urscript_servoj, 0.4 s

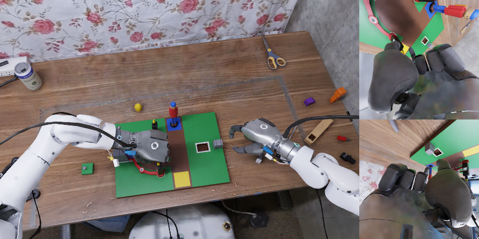R joints -91 -70 9 -123 -21 8 -3, 443 -208 140, 16 32 -93, -98 -6 -19, 28, tips -68 -146 225, -64 -183 227, -24 -140 128, -9 -151 127, 10 -155 115. L joints 1 51 63 -96 77 -65 20, 433 58 134, 27 -2 -96, 5 -100 4, 30, tips -68 153 208, -66 191 208, -31 151 116, -11 156 108, 6 158 101. Camera 112 38 1037, 45 -8 -89, -17 -98 0
servoj([-1.5952, -1.2294, 0.1564, -2.1409, -0.3601, 0.1354, -0.0490]) # right
rq_move(181) # right
set_thumb([-0.068, -0.146, 0.225]) # right
set_index([-0.064, -0.183, 0.227]) # right
set_middle([-0.024, -0.140, 0.128]) # right
set_ring([-0.009, -0.151, 0.127]) # right
set_little([0.010, -0.155, 0.115]) # right
servoj([0.0192, 0.8956, 1.1039, -1.6814, 1.3442, -1.1339, 0.3433]) # left
rq_move(175) # left
set_thumb([-0.068, 0.153, 0.208]) # left
set_index([-0.066, 0.191, 0.208]) # left
set_middle([-0.031, 0.151, 0.116]) # left
set_ring([-0.011, 0.156, 0.108]) # left
set_little([0.006, 0.158, 0.101]) # left

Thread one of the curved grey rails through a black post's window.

servoj([-1.5642, -1.3482, 0.1771, -1.8673, -0.8061, 0.5448, -0.2916]) # right
rq_move(187) # right
set_thumb([-0.068, -0.147, 0.225]) # right
rq_move(169) # left
